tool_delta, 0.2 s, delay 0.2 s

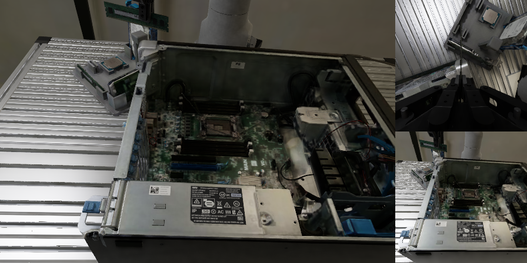R -77 218 507, -9 99 7, 34 -3 94, 3. Camera 465, 6 72 69, 100 -8 0

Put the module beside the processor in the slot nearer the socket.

R442479490503496485498
